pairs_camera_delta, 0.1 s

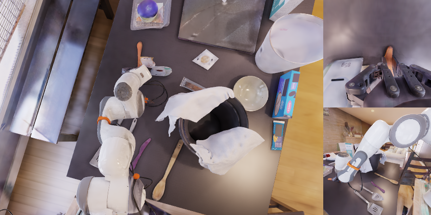R -111 -181 1444, 11 -36 93, -97 -24 2, 20. Camera 1431, 0 -11 -99

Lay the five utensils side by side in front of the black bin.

position x=-8 y=+11 z=-12 rotation rx=+0.1 ry=+0.0 rz=+0.0 grip=-20
